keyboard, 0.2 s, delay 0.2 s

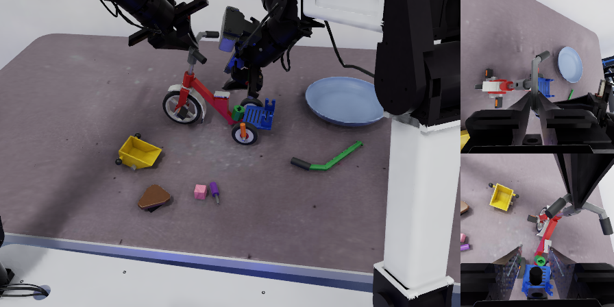R -7 384 649, -59 75 31, 8 -33 94, 38. L -77 342 701, 52 76 40, 85 -49 -17, 10. Camera 550, -1 66 75, 100 1 0

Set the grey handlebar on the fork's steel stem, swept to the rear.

L> a2 f6 x10
